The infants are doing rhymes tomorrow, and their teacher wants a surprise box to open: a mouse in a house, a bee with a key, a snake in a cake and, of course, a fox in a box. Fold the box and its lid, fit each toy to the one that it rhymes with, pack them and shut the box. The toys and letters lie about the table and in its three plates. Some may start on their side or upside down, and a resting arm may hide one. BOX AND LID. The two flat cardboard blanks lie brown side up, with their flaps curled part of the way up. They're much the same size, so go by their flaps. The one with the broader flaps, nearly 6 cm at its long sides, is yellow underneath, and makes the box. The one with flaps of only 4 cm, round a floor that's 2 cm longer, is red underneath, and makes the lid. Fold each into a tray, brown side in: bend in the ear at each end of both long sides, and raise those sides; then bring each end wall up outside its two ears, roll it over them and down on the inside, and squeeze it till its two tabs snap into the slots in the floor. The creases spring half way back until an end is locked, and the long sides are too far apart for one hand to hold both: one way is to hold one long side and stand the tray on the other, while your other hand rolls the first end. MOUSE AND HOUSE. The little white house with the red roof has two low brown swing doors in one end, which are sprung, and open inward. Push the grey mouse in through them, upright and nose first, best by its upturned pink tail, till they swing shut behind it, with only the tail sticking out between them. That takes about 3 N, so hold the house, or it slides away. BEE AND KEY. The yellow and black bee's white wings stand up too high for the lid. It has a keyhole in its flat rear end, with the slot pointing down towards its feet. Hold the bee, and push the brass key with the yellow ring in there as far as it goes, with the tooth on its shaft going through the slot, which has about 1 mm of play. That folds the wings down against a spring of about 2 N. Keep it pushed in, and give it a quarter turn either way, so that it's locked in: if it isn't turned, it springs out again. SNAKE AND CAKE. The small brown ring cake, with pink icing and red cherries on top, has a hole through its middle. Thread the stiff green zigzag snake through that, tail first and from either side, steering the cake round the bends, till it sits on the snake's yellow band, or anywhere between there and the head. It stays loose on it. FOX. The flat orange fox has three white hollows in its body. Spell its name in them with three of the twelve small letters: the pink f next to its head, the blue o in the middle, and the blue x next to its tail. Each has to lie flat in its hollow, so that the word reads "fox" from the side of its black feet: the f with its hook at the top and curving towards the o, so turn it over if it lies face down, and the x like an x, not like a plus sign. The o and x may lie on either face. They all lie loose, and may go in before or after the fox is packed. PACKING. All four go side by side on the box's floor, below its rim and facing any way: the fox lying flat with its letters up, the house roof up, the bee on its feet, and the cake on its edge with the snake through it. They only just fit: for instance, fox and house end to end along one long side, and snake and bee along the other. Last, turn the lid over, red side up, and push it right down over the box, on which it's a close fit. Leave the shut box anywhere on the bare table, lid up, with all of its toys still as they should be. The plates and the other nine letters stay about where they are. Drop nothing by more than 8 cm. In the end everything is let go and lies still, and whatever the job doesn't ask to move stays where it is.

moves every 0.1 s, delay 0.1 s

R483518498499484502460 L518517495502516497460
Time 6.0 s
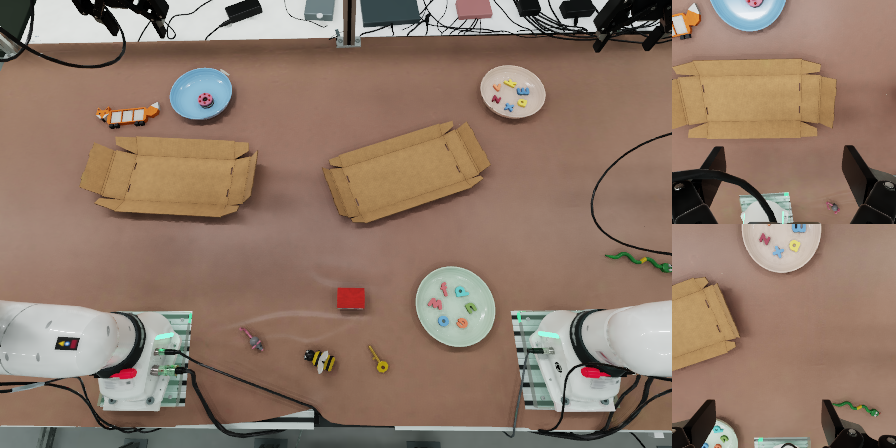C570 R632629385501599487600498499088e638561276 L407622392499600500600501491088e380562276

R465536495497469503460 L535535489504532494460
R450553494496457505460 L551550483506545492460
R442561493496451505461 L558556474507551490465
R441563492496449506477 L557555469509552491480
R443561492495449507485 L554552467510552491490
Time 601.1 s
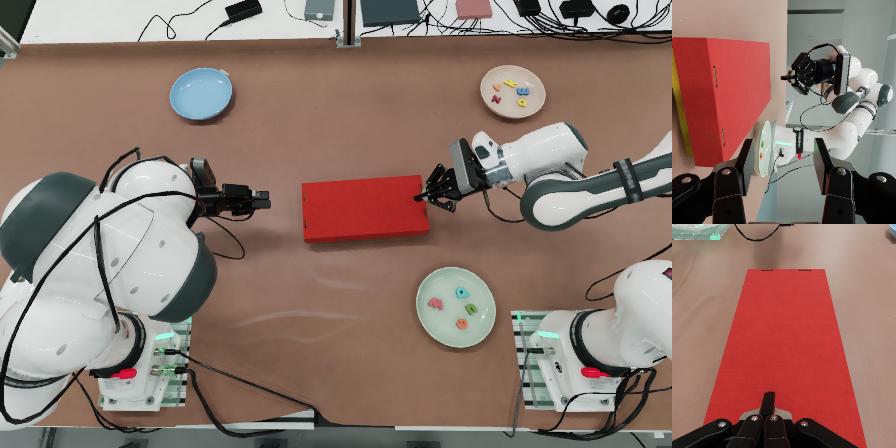C570 R546704343426567492492503600000e682600313 L456693339599513507513401501049e437592280

R466503508504502484500
R461502508504502483500
R470502508504502486500
R467502509505501485500
R465502510505501484500
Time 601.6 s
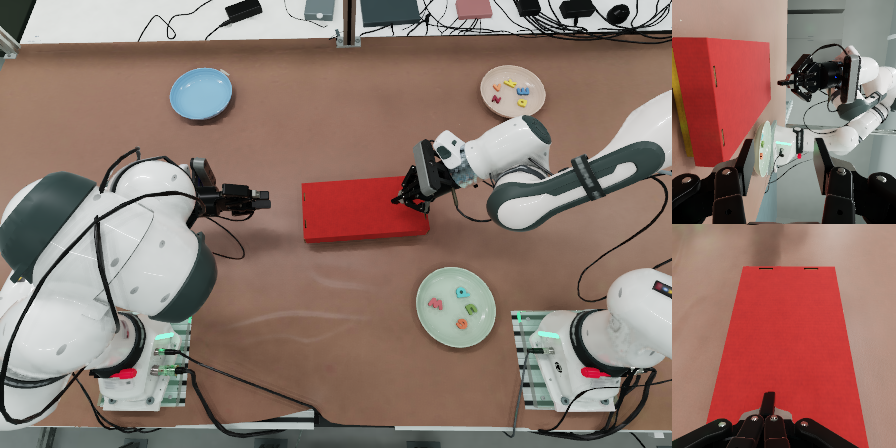C570 R532705341436576492491503600000e659589317 L456693339599513507513401501049e437592280

R461501510504502484500
R466499511504502487500
R470502511505502488500
R476507512505502490500
R480510512505502491500e473506506
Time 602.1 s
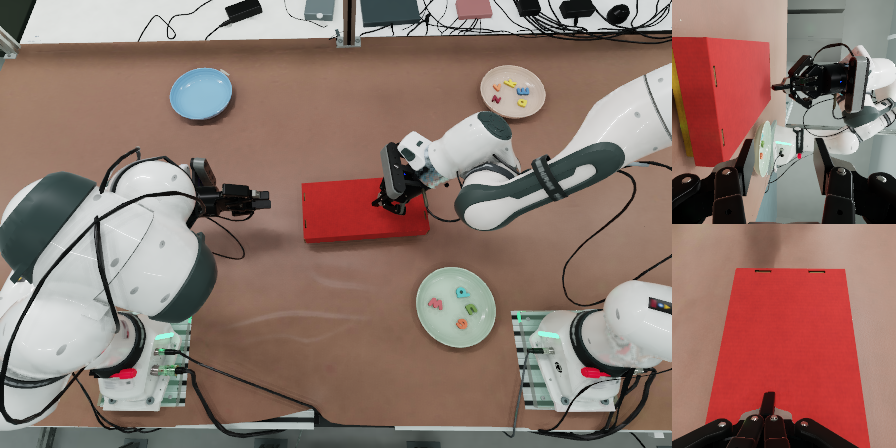C570 R521707341446584492491504600000e642584317 L456693339599513507513401501049e437592280

R481509512505502492500
R483507512504502494500
R485508512502501497500
R486510511
R488510509e499522518
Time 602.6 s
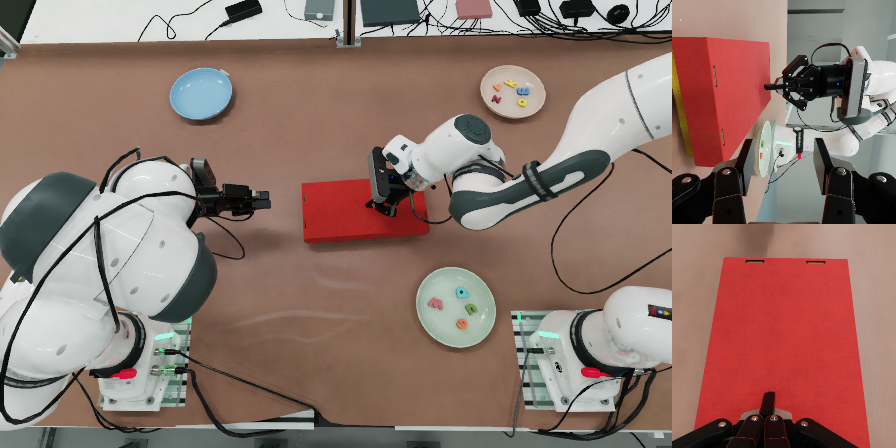C570 R518710341453588495492501600000e638586319 L456693339599513507513401501049e437592280

R489509508
R489508508
R491508509e501520514
R492506510503502498500e500516511
R492503509502502499500
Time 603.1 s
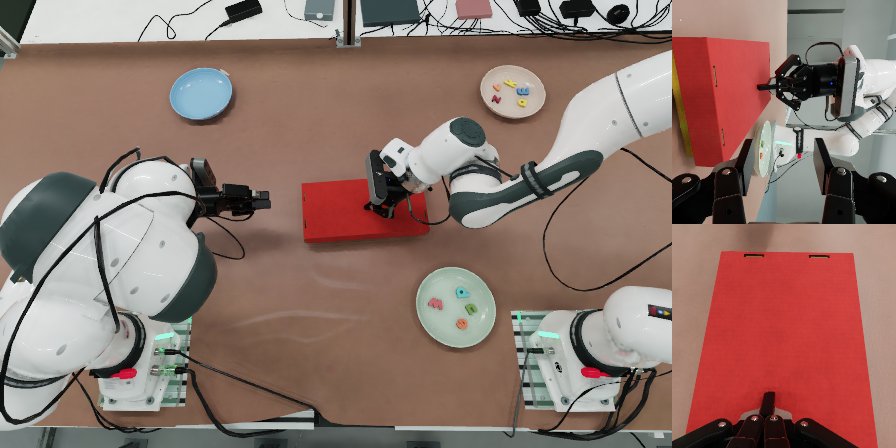C570 R517713341452588494491502600000e640592324 L456693339599513507513401501049e437592280

R494503508
R495503507
R496503507502501498500
R496503507502501498500
R497503506
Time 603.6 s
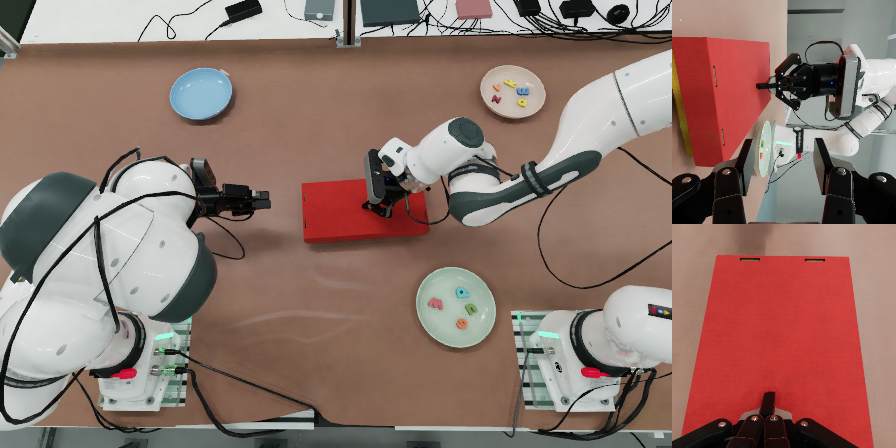C570 R516713342452588495492502600000e640594325 L456693339599513507513401501049e437592280

R497503505
R498503503
R499503501
R499503500
R500503500
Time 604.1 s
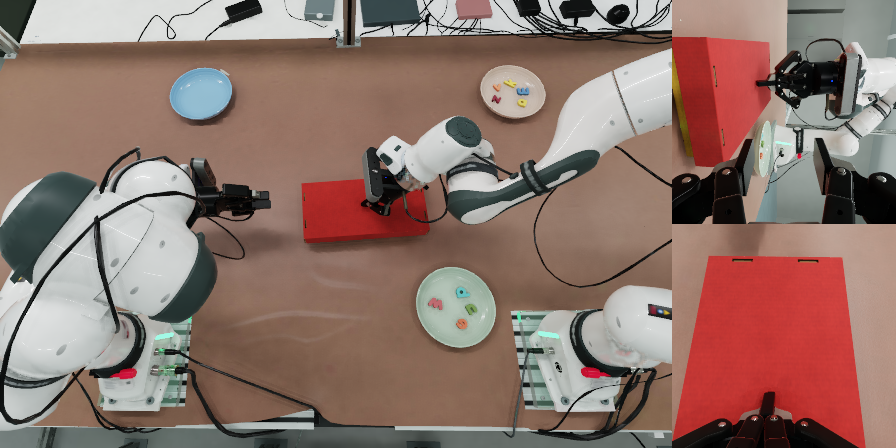C570 R515713343452588496493501600000e641596326 L456693339599513507513401501049e437592280

R500503500
R500503500
R500503500
R500503500
R500503500
R500503500
R500503500
R510484500500500499540
R520466501500500499540
R534461502500500499540
R545462501500499501540e556482477
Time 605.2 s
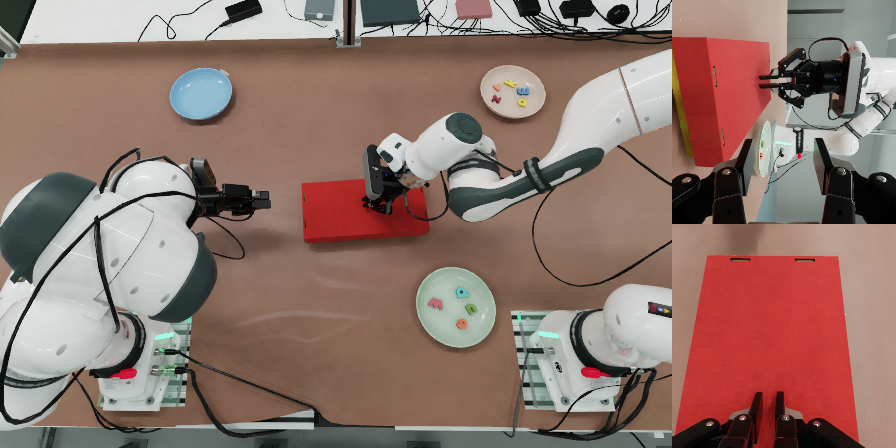C570 R516710345454589496494501600021e644595325 L456693339599513507513401501049e437592280

R554472497501498500532e557483474
R545483492500498500519
R542486488500497500506
R540486486500497500500
R543484486499497500500
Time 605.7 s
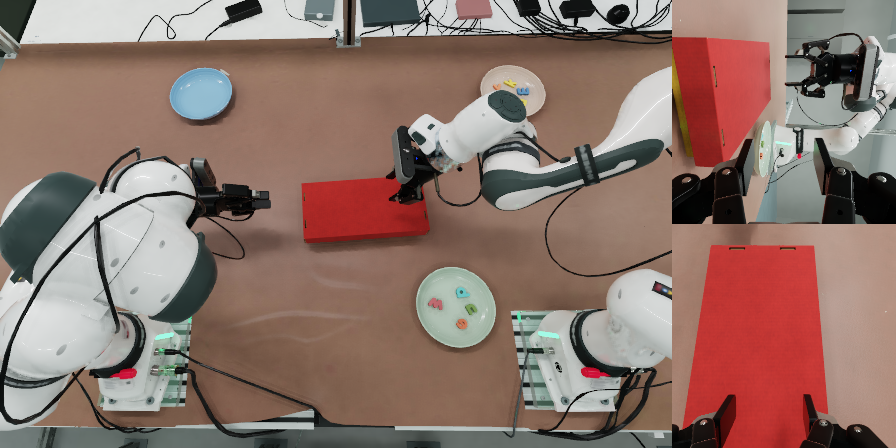C570 R532701349454589498495499600060e662592319 L456693339599513507513401501049e437592280

R536487486499497500500
R538488485498497501500
R540488484498497501500
R541487483497497501500
R534489482497497502500
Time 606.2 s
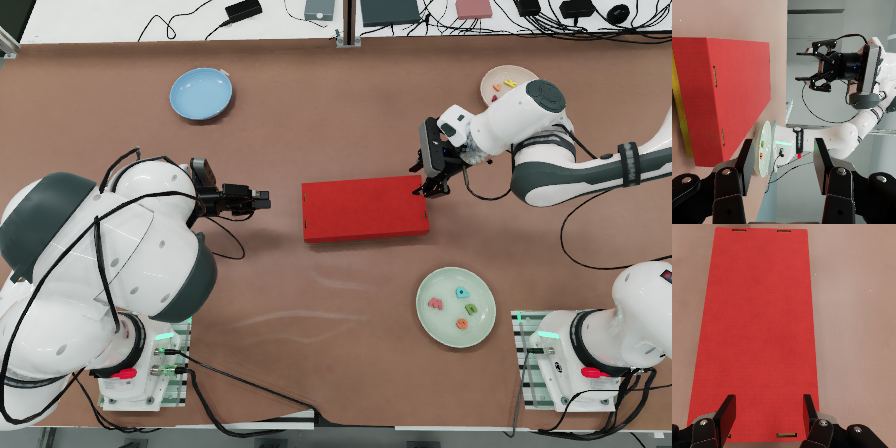C570 R546695351455589500495497600060e675590310 L456693339599513507513401501049e437592280

R530491481497497502500
R525493479496497502500
R521494478496496501500
R517495478496496501500
R514497478496496501500
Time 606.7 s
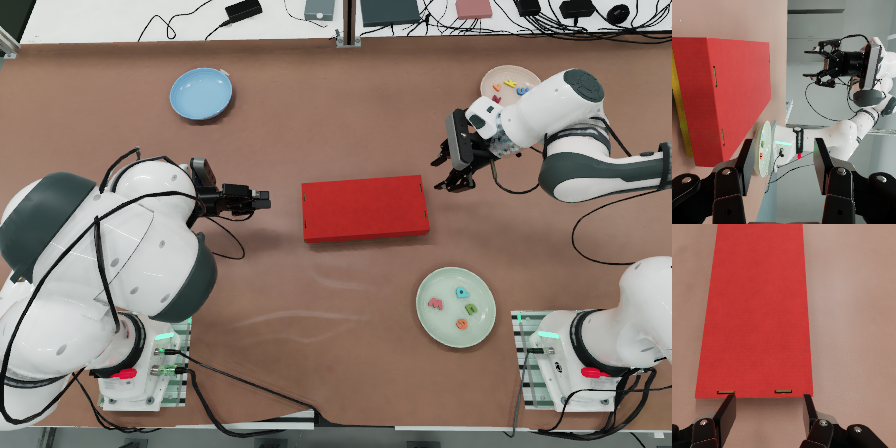C570 R558691352455589501496497600060e686591302 L456693339599513507513401501049e437592280

R511499478496497502500
R509500477497497501500
R508500477497497501500
R508500477497496501500
R508501478497496501500
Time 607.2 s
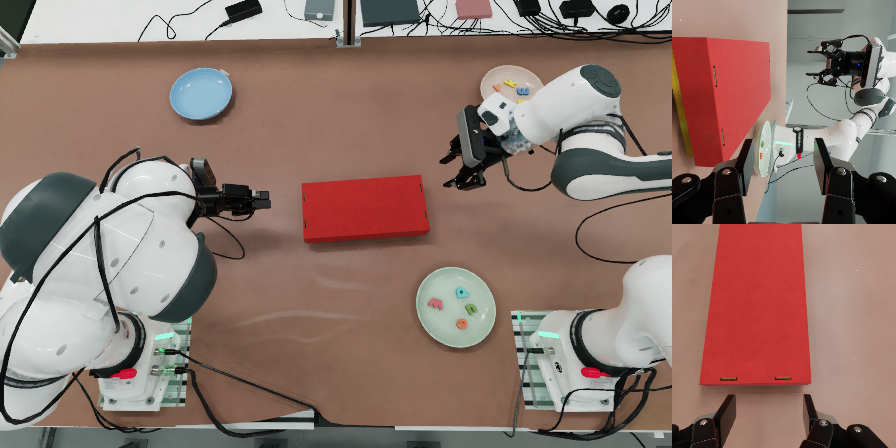C570 R563689353454589501496497600060e691593298 L456693339599513507513401501049e437592280

R506502478496496501500
R503503477496496501500
R500503477496497501500
R499503476496497501500
R499504477496497501500
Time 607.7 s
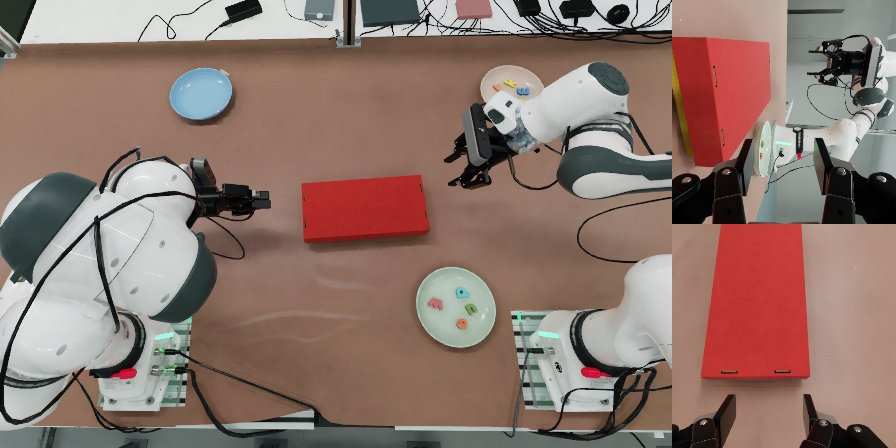C570 R565688353454589501496497600060e693594297 L456693339599513507513401501049e437592280

R499504477496497501500
R500504481497497500500
R500503488
R501501495
hold
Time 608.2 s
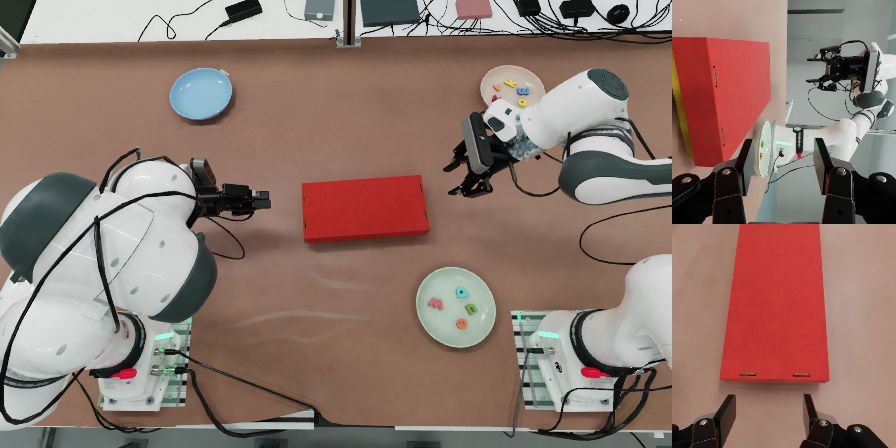C570 R564689347453588496493501600060e694594295 L456693339599513507513401501049e437592280

R501500502
R500501502
R500501502
R500501502
R500501502
R500501502
R500501502
R500501502
R500501502
R500501502
R500501502
R500501502
R500501502
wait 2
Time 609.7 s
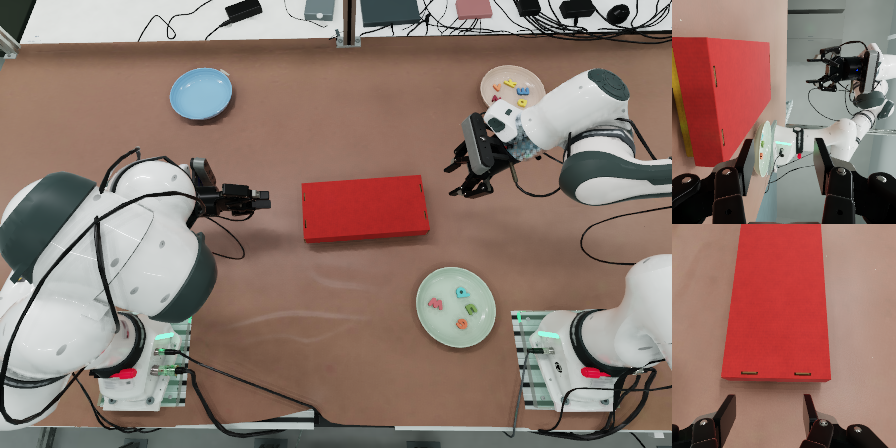C570 R565689347454588496492501600060e694593295 L456693339599513507513401501049e437592280

hold
hold
R498499500
R498499500
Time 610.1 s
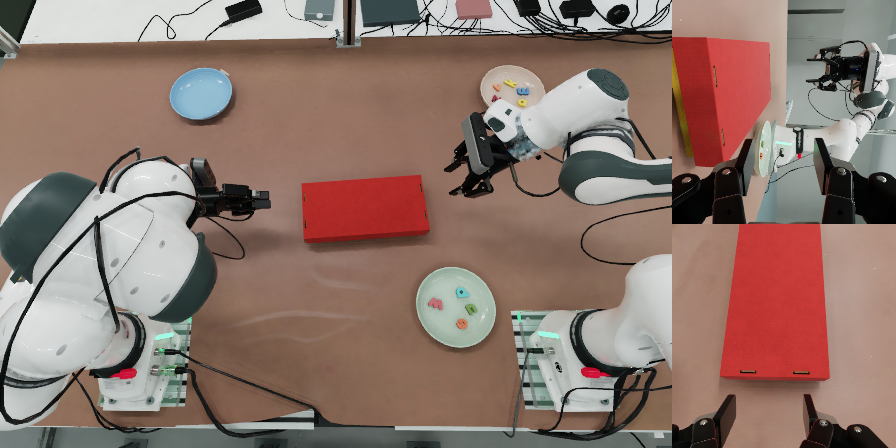C570 R565689347454589496493501600060e693593295 L456693339599513507513401501049e437592280

done
